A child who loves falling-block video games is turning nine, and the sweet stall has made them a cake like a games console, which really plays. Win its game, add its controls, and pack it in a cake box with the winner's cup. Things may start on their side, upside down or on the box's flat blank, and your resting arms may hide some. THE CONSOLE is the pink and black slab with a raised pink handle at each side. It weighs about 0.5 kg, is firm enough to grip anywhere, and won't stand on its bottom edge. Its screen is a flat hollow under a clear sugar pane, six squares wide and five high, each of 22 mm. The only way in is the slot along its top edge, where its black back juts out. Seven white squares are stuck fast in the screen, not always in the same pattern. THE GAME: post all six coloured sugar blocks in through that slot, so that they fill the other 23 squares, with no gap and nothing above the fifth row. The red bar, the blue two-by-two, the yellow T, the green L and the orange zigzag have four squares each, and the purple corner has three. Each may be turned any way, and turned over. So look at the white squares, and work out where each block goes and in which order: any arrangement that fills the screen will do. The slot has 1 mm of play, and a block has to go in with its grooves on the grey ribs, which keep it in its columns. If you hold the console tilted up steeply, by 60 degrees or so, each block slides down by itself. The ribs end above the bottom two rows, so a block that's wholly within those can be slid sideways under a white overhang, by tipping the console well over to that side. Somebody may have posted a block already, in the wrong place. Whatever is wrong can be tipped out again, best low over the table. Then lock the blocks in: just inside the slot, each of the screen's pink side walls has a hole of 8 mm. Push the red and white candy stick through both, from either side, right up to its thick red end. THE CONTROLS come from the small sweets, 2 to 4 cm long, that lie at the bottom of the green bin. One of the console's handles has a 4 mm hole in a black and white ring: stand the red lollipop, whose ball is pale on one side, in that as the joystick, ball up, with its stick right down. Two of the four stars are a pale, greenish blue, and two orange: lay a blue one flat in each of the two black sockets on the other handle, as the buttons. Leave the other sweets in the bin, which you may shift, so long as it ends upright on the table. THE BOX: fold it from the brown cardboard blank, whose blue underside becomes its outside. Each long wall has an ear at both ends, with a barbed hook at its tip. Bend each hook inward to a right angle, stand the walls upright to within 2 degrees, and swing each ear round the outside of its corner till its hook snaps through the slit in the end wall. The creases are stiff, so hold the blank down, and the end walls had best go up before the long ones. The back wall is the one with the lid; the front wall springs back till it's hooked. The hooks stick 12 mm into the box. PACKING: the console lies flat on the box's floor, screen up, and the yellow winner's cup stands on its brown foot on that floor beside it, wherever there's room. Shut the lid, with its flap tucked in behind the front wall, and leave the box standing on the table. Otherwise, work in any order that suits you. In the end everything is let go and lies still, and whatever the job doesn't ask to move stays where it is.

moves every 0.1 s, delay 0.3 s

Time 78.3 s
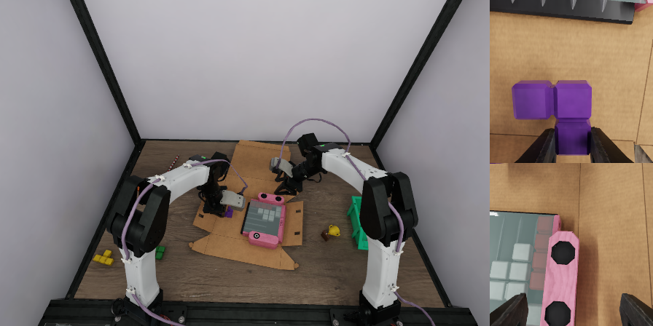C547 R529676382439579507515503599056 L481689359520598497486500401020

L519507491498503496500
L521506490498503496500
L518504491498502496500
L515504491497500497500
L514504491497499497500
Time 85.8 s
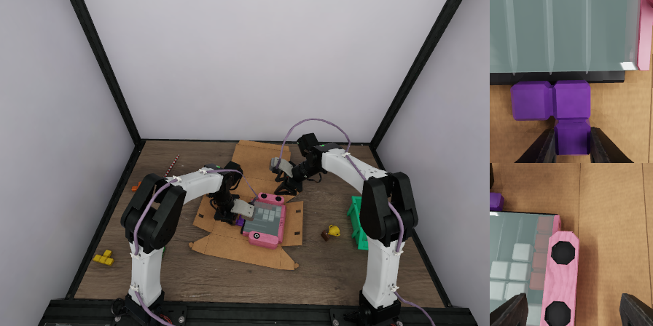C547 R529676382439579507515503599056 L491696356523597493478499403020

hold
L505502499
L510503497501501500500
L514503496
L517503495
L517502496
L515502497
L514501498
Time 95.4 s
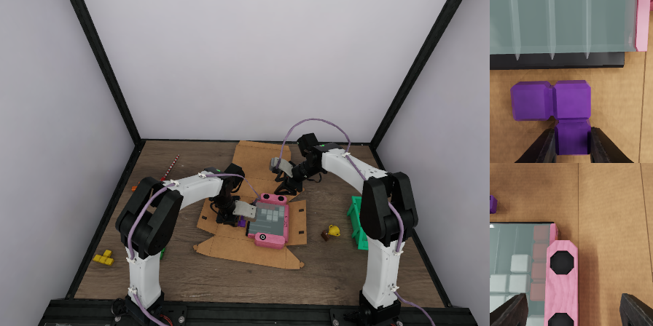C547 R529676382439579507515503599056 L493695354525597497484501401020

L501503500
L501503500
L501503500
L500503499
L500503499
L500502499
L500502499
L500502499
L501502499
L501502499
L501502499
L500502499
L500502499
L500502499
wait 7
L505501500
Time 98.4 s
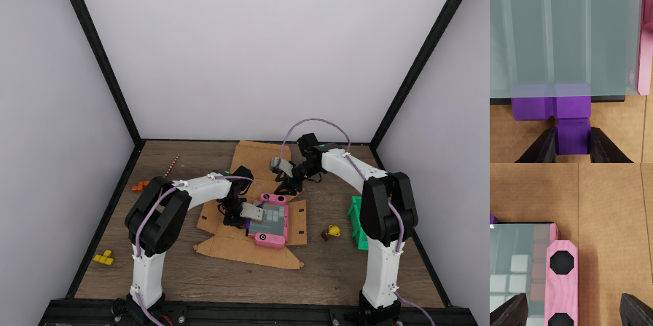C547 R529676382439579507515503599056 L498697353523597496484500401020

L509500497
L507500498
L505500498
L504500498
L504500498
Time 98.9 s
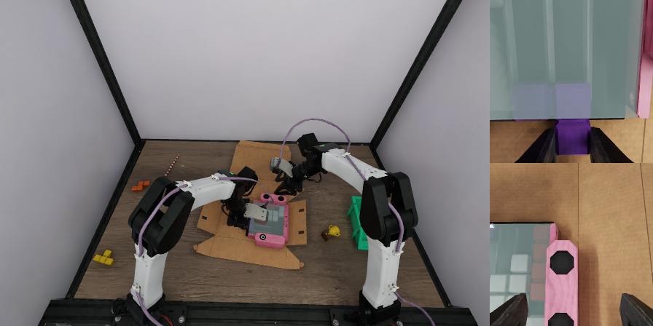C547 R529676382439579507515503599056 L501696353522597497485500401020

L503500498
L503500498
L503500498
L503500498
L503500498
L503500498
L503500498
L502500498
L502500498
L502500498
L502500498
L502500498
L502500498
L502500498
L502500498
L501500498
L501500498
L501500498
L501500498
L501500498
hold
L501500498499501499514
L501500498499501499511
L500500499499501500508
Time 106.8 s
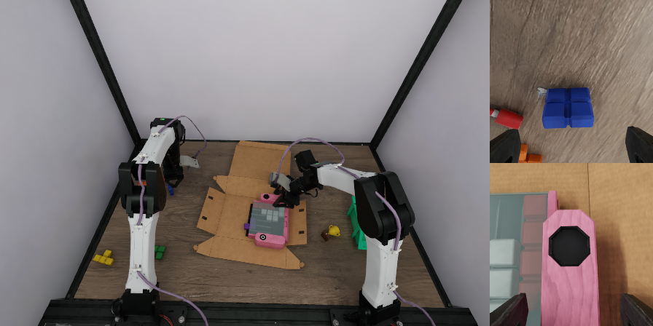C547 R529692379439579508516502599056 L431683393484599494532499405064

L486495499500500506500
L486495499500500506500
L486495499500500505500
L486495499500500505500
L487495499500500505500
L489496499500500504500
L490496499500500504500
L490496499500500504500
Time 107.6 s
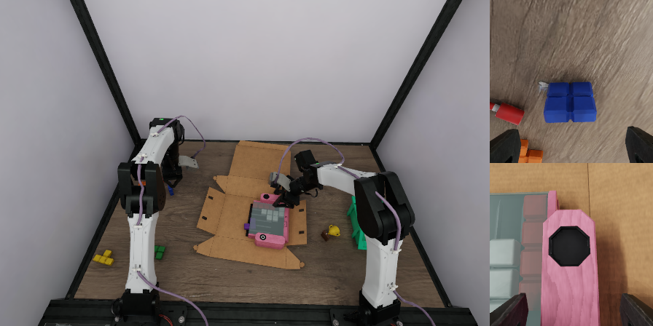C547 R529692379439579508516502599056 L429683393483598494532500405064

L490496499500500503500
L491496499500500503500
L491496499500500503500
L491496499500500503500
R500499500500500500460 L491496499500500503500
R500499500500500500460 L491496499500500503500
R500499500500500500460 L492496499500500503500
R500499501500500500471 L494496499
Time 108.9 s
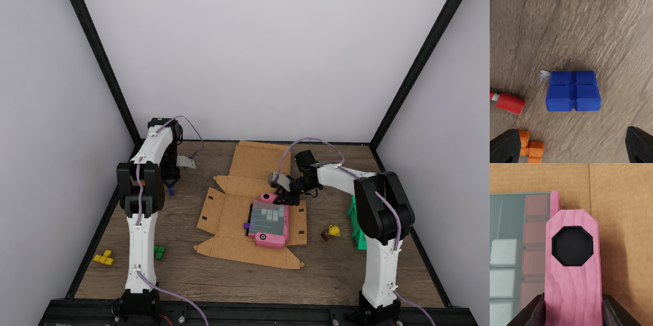C547 R529692379439579508516503599030 L427682393480598493533500405064

R499453501 L498521500
R496448500501499503490 L498520502
R493448500502499505490 L499516503
R492448499503499506490 L500513503
R492449499503499507490 L500510504
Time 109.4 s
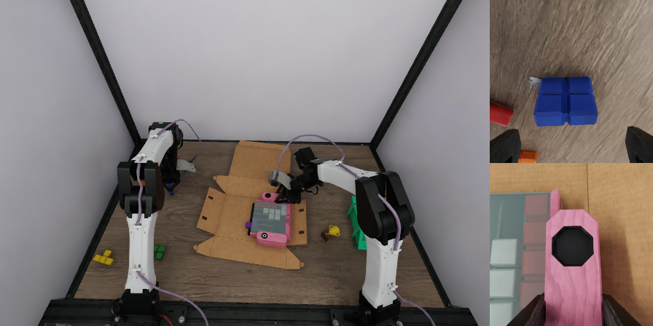C547 R531690379443582507517504598030 L426687392480597490533498406064

R492451500503499507490 L500508503
R492452501504499508490 L500507503
R491453500504499508490 L500507501
R491454500504499508490 L500507501
R491454500504499508490 L500508500
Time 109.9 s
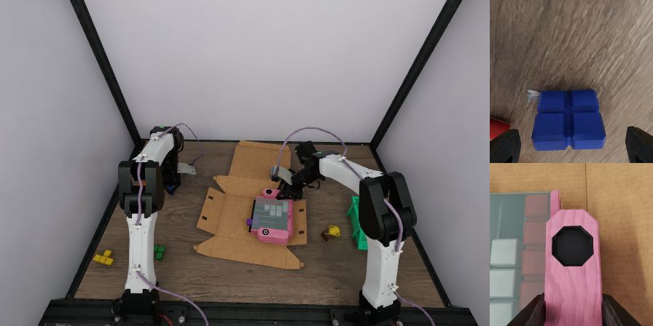C547 R531684379445583506517505598030 L426691392480597491533498406064

R491455501504499508490 L500506501
R491458500504499508490 L500505501
R491460500504499508490 L500503501
R491462500504499508490 L500503500
R490462500505499508490 L500503500
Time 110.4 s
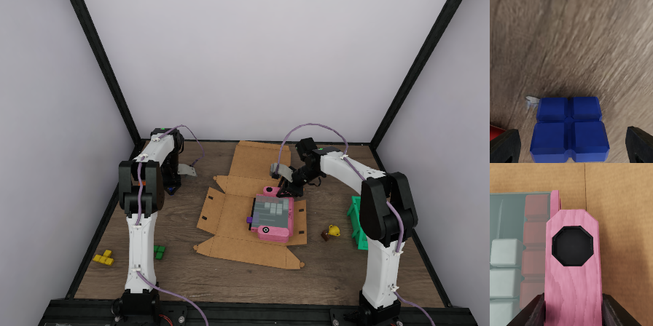C547 R531681379445583505517505598030 L426693392480598491533499406064

R490462501505499508490 L500502500
R490462501505499508490
R491462502505499508490
R491462502505499508490
R491462502505499508490 L500500500501500500469
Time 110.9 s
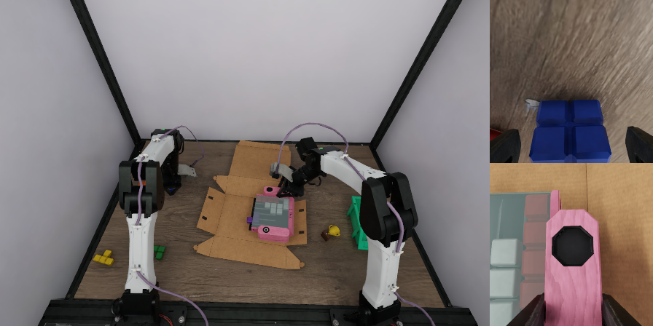C547 R531681379445583505517506598030 L426694392480598491533499406064

R491463502505499508490 L500500500501499500469
R491463501505499508490 L500499500500500500480
R491465501505499508490 L500498500501499500493
R491471500503499508490 L500498500501500500493
R491476499502499507490 L500498500501500500493
R492466500502499510490 L501487500502499498490
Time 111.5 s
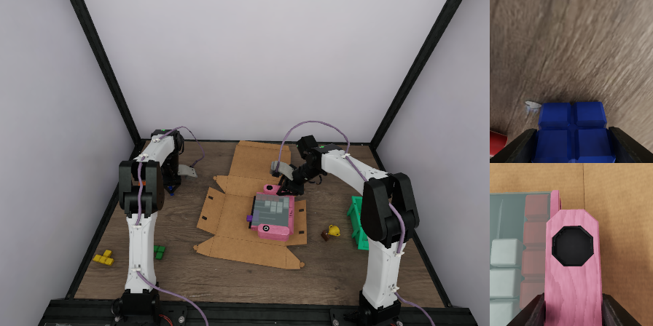C547 R531678380445583507517504598030 L426694392480598492533499406042

R493454501502499513490 L501477500503498497490
R492452502502500521490 L502477499508495491490
R490453500502499528490 L503477499512493486490
R489460498502499532490 L506480499517491481490
R487468497501498534490 L508485503519490479490
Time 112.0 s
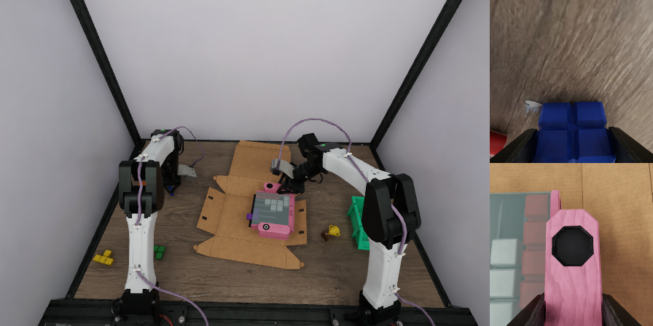C547 R531675380444582507517503598030 L426694392480598491534499406042

R485474495499497535490 L511491508521490478490
R483473497500497537490 L513495512521490477490
R484469498501497538490 L514496514522490477490
R485465498502497539490 L514493515523490477490
R486460499502497539490 L514490516524490477490
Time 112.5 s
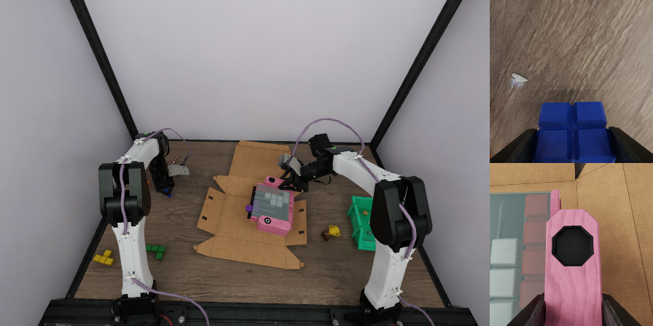C547 R531671381426567510518506598030 L424691387499600502544502410042

R487457498503496540490 L513488517524490476490
R488455498504495540490 L513486519525490476490
R490455497505494539490 L512486519525490476490
R491454496506492538490 L513486518525490476490
R493457496506491537490 L513484518525490476490
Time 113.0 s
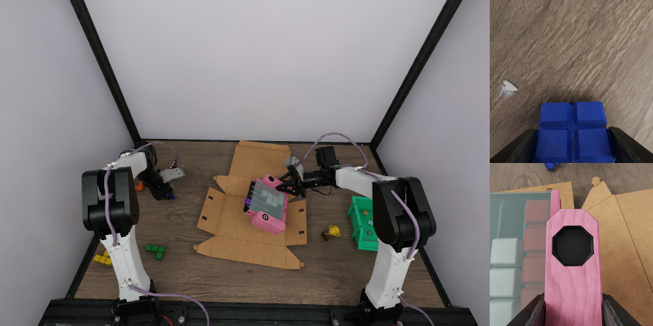C547 R529672382410541514521513597030 L426694385520596521556506418042

R496467493504491529490 L513483518525491475490
R499479491502492522490 L512483518525491475490
R501486489501493516490 L511483517525492475490
R502486489502494511490 L510482516525492476490
R503486492502496507490 L510482515525492477490
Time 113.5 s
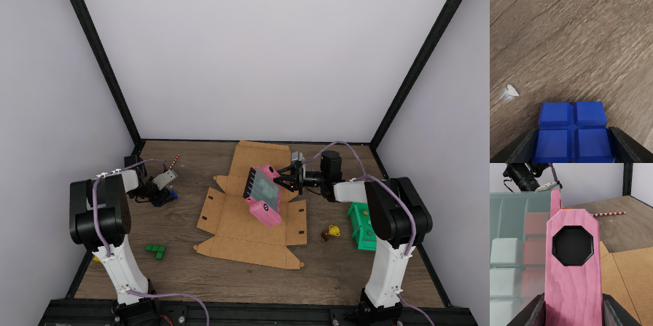C547 R526664384402511516517514598030 L428695385537582543570506428042

R504489496502498504490 L510481514524492477490
R504496499493501502490 L509485513522493480490
R504500501484504500490 L507490513520495482490
R504501503477506499490 L505496514517498487490
R504501504473506498490 L504502513513500491490
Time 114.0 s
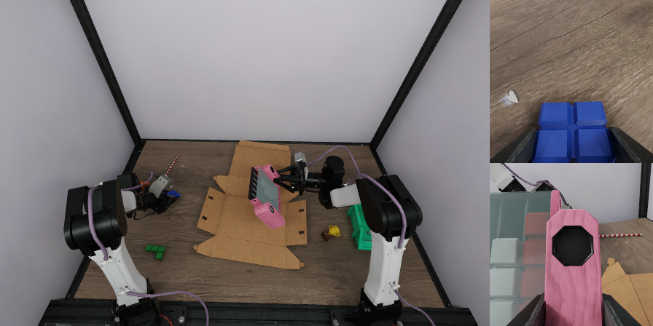C547 R525660381400500508508512599030 L430696385547561564580501440042

R503496503472506497490 L504500509509501495490
R501493502472507497490 L504499505505501496490
R501492503472507497490 L504499502503501497490
R500492503473506497490 L504499501502502497490
R501492504473506498490 L504499501502502497490
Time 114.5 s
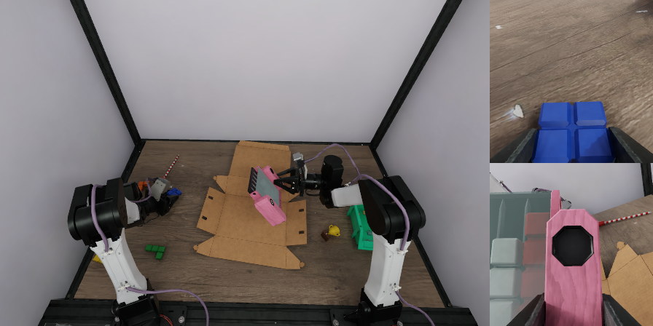C547 R526663380401505509510535593030 L430697388550546574583500444042

R500490504474505498490 L504499501502502497490
R500486505475505498490 L504499501502502497490
R500482505476504498490 L504499501502502497490
R499480504478504499490 L505499501502502497490
R500480502478503499490 L505499501502502497490
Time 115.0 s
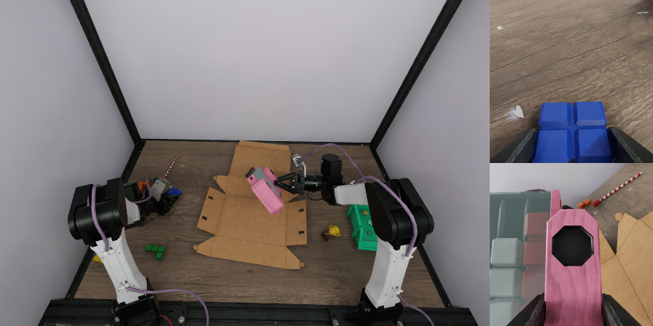C547 R527666380402513513519564575030 L430697388549545574583500445042

R499481501485502500490 L504499500502502498490
R499481500492500501490 L504499500501502498490
R498479501 L504499500501502498490
R498476501503499504490 L504499500501502498490
R497473502506498504490 L504499500501502498490
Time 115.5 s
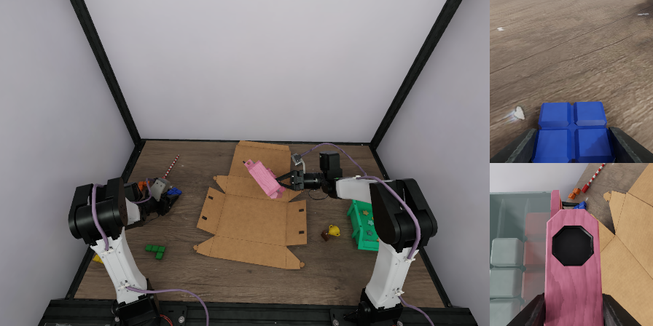C547 R527667381403522514526582551030 L430697389550545575583500445042

R497472502507498505490 L504499500501502498490
R497475502512494500490 L504499500501502498490
R496478502516491496490 L504499500
R496481502521488492490 L503499500
R496487501523487490490 L502499500
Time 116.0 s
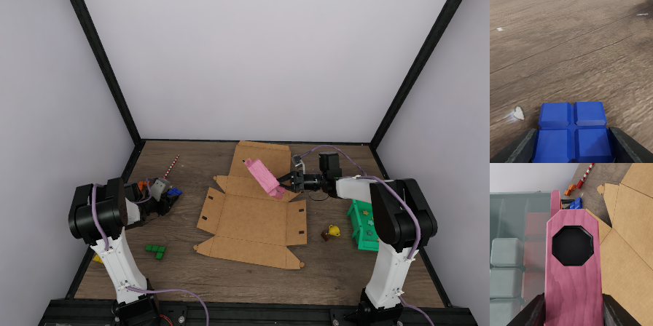C547 R528669380404524514528585545030 L430697389550544574583500444042

R496497496521486489490 L502499500
R496506494518485488490
R496510494516485488490
R496512495515485487490
R497511494515486488490
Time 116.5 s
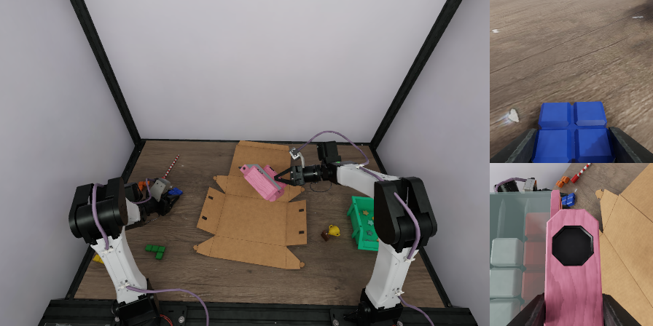C547 R527664383407535511533569565030 L431697389552543574582499443042

R496508495515486488490
R496507495515486489490
R495507497514486489490
R495507498514486489490
R495508498513486489490
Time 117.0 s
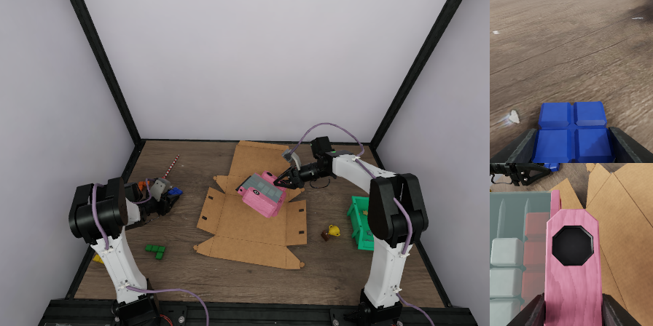C547 R528669382415553506535547581030 L431697389552543574582499443042

R495508499513487489490
R495508499513487489490
R495510499514488489490
R495512500514488489490
R495517501512489490490
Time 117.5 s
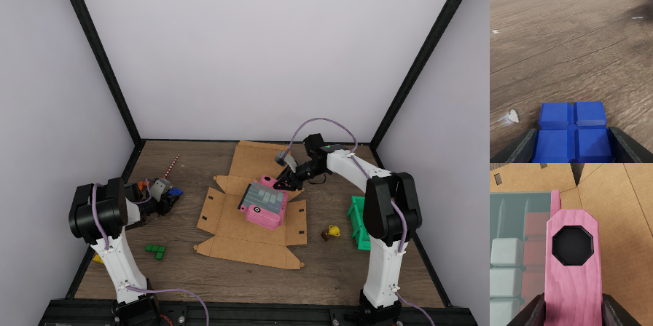C547 R528673382426567505529525592030 L431697389552543574582499443042

R496520501510491493490
R496522501507493495490
R496521501505495497490
R496521500502497499490
R495519499
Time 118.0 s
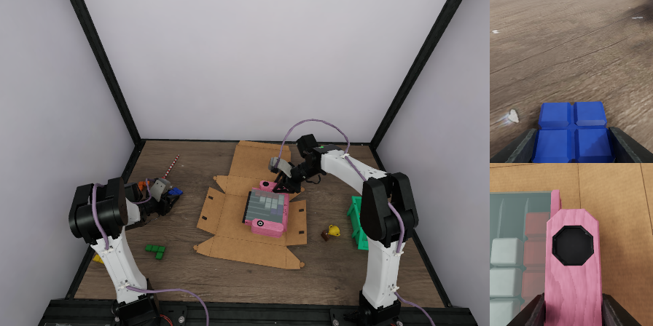C547 R527677381437578507519506598030 L431697389552543574582499443042

R494517499499498503490
R494517499499498503490
R494517499499498503490
R494517498498499503490
R494514498498499503490
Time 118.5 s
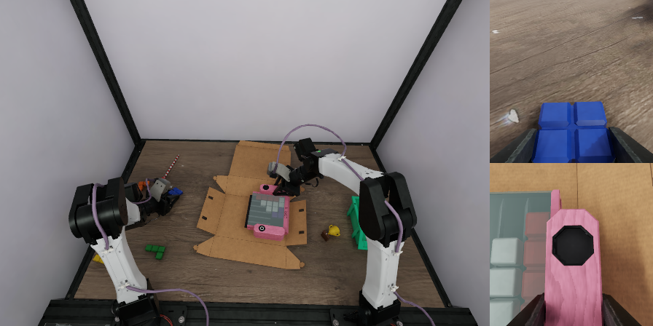C547 R528682382441580509516501599030 L431697389552543574582499443042

R494511498498499503490
R494508498498499504490
R494507497498499504490
R494507497498499503490
R494507496497499503490
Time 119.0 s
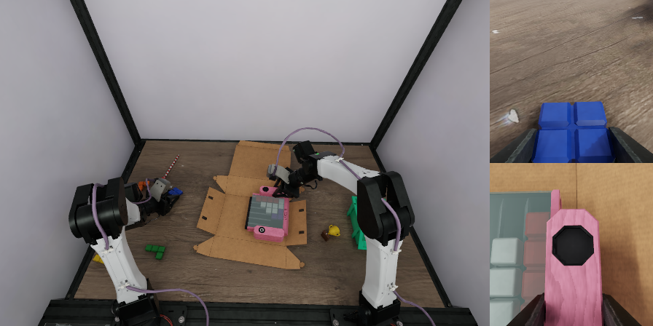C547 R528685382441580509516500599030 L431697389552543574582499443042

R494507496497499503490
R494506497497499504490
R494506496497499504490
R493512496497499504490 L499500500500500500521
R493517495497499505490 L499500500500500500521
R494522496497499505490 L499488500499500501518
R495525496497499506490 L500476500498500501500
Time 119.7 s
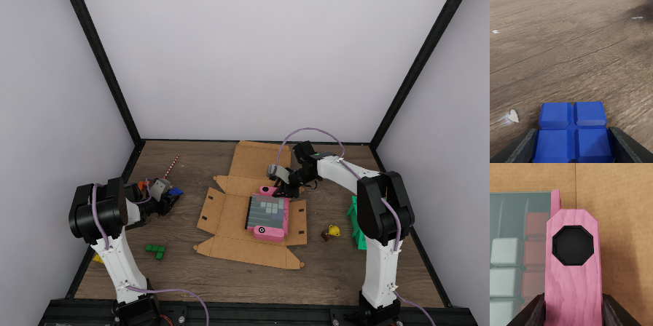C547 R528685382441580510516500599030 L431697389552543574582499443043

R495524497497499507490 L501471499492500506500
R493522497498499508490 L500468499487501510500
R491514497498499508490 L498476499481500514500
R492512497498499506490 L499488495476500514500
R494511498498500505490 L498500487471499515500
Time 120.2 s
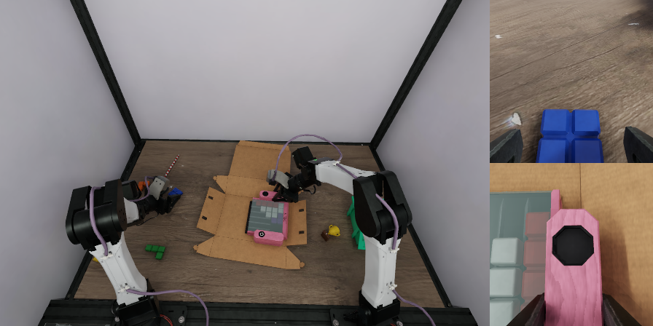C547 R528691381441580509516501599030 L431692388550546573583499444062

R494511498498500505490 L497504482469499515500
R494511498498500505490 L496500481470499515500
R494511498498499505490 L495496481471499516500
R494511498498499505490 L495495481472499516505
R494511498498500505490 L495496480471499516505
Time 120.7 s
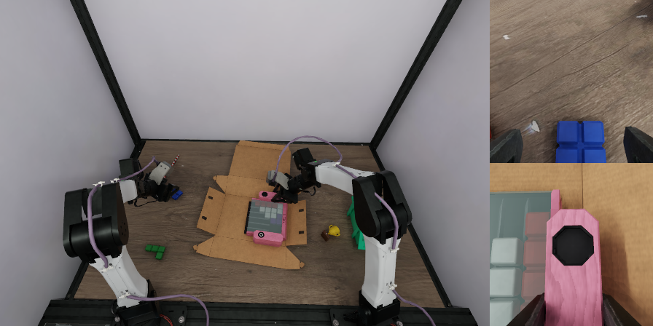C547 R528692381439579509515501599030 L430685390541568561583501444062

R494511498498500505490 L495500479470499516500
R494511498498499505490 L495503477469499515500
R494511498498500505490 L495506477474499511500
R494511498498499505490 L495509478479499508500
R494511498498499505490 L495512479484499506500
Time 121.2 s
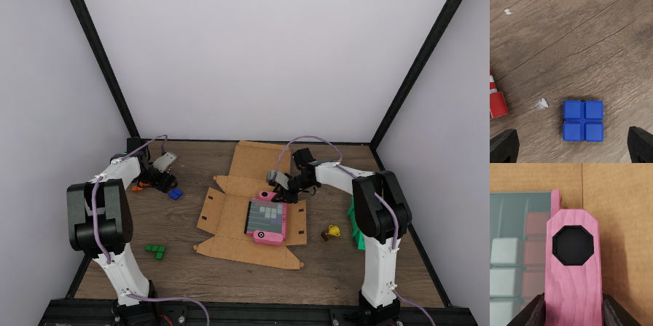C547 R528692381439579509515501599030 L429679390525587542583503444067

R494511498498500505490 L496513484487500505500
R494511498498500505490 L497511489489500505500
R494511498498500505490 L498507493492500504500
R494511497498499505490 L500503495494500503500
R494511498498499505490 L500500495495500502500
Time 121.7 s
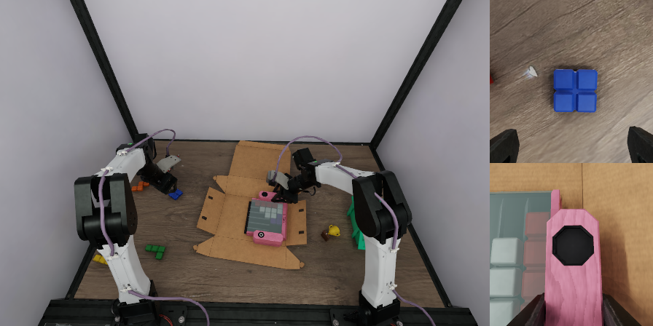C547 R528692381439579509515501599030 L428682385516595525583501445067

R494511497498500505490 L499499496496500501500
R494511498498500505490 L499499496496500501500
R494511498498500505490 L500499497496500500500
R494511498498500505490 L500499497496500500500
R494511498498500504490 L500499497497500500500
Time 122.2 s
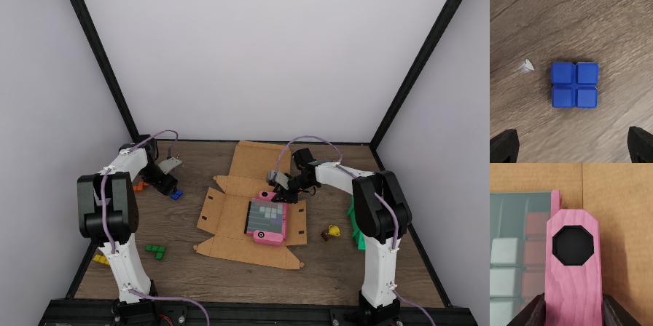C547 R528692381439579509515501599030 L428684385513597522583501444067

R494511498498500504490 L500499496497500500500
R494511498498500505490 L500499496497500500500
R495511498498500505490 L500499496497500500500
R495511498498500504490 L500499496497500500500
R495511498498500504490 L500499496497500500500
R494511498498500504490 L500499496497500500500
R495511498498500505490 L500499497497500500500
R495511498498500505490 L500499498
R495511498498500504490
R494511497498499504490 L500501498
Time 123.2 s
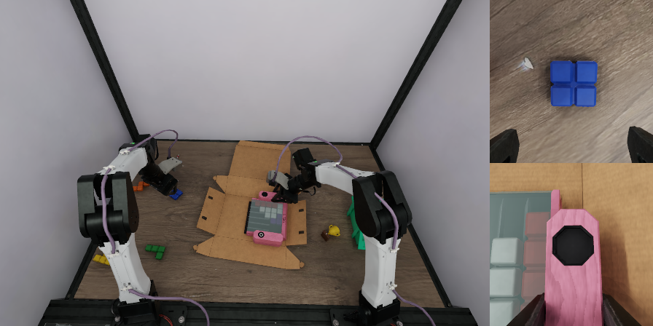C547 R528692381439579509515501599030 L428684384513597521583501444067

R494511498498500504490 L500502499
R495511498498500505490
R495511498498500504490
R495511498498500504490
R494511497497500504490
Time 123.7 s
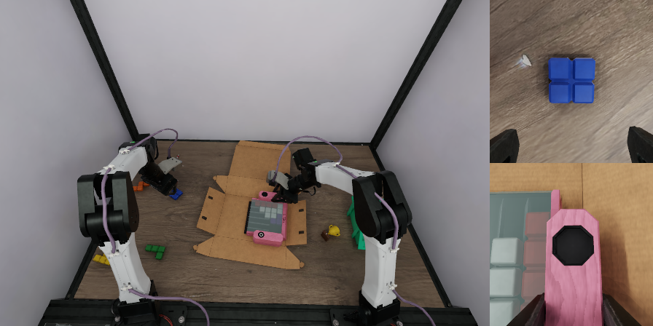C547 R528692381439579509515501599030 L428684384513597520583500444067

R495511498498500504490
R495511498498500504490
R495511498498500504490
R495511498498500504490
R495511498497500504527
R496511498497500504527
R496511498497500504525
R499514496497500501500
R501516495496500499500
R502517494496500498500
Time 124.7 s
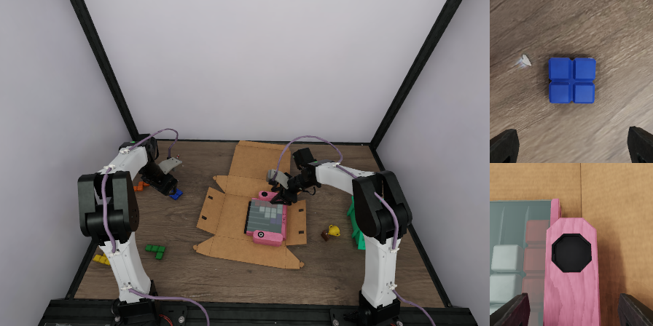C547 R526691382436576510515500599054 L428684384513597519583500444067

R503517494496500498500
R511507494496500497500 L501510501
R519497494496501497500 L501519503500501500500
R525488492496500496500 L502527504
R528479494498500496500 L502530504
R526472496500499496500 L503529503
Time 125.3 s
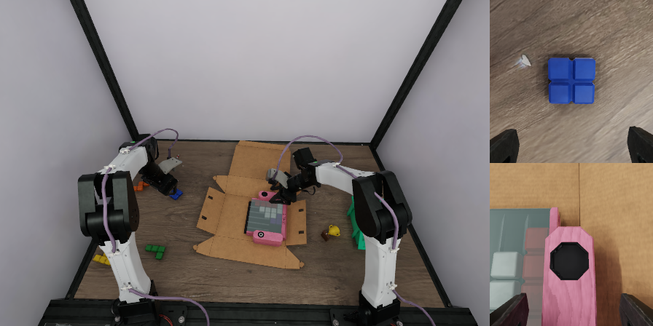C547 R526690382435575509515501599055 L428684384513597519583500444067

R521470497502498497500 L502524503501501500500
R515477497502498497500 L501518503
R514484495501498497500 L501516502
R513488496500498497500 L501515501
R513488498501498497500 L501515500
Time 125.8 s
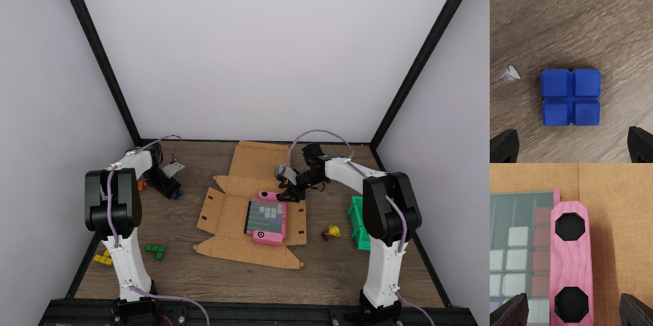C547 R533684381436577509517503599055 L429692386514597518582499443067

R512486499501499498500 L501515499
R512486499502499498500 L501515498
R511486499502499498500 L502514498
R511486499502499498500 L502514498
R509488500502499498500 L501512498
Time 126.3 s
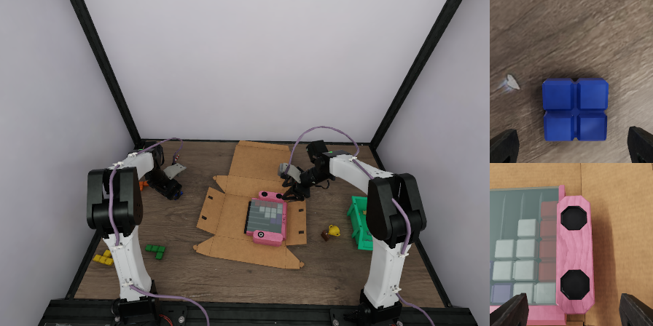C547 R536681380437578507516504599055 L429695387513597519582500443067

R507491500 L501511497
R506493500 L500509497
R505494500 L500508496
R505494500 L500508496
R505494500 L500508496
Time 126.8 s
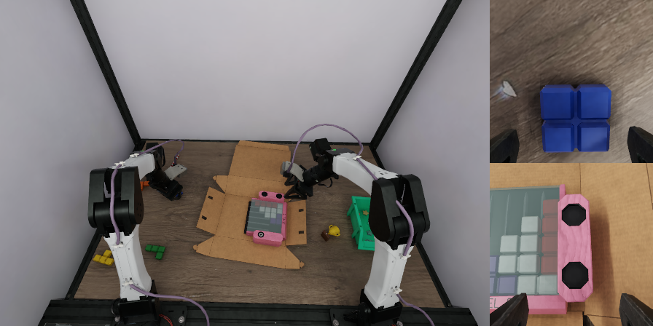C547 R538679380438578508516503599055 L430696387514597519582500442067

R505494500 L500508496
R505493500 L500508496
R505494500 L500507497
R505494501 L500504499
R505494501
R505494501
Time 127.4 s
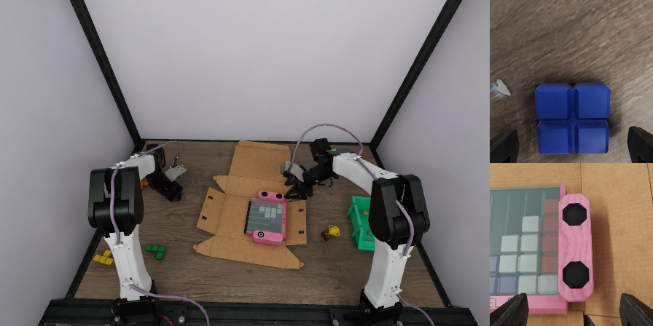C547 R538679379438578508516504599055 L430698386514597519582500442067

R505494501
R505494501
R505494501
R504496500
R503499500
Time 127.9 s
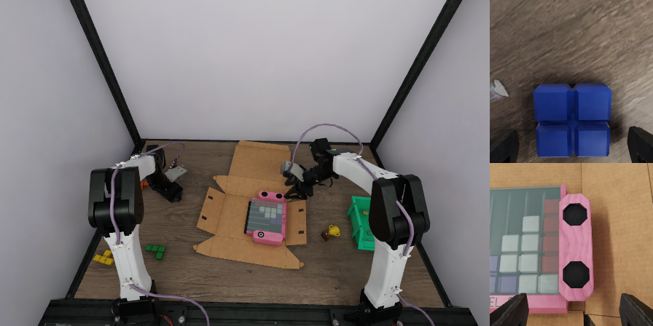C547 R538678379438578507516503599055 L430698387514597519582500442067

R502501499
R502502500
R502502500
R502502500
R502502500
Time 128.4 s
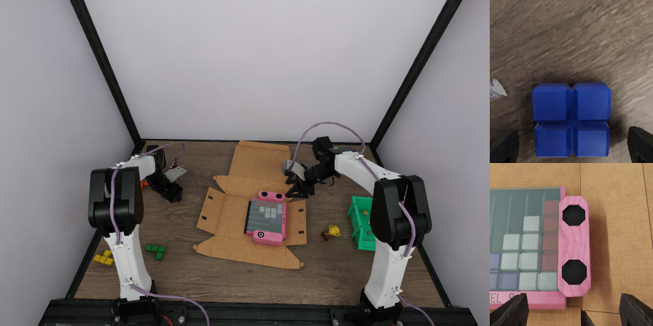C547 R539677380438578508515502599055 L430699386514597519582500443067

R502502500
R502502500
R502502500
R502502500 L500500500500500500495
R502502500 L500500500500500500495
L500500500500500500490
L500500500500500500490
L500500500500500500490
L500500500500500500490
L500500500500500500490
L500500500500500500490
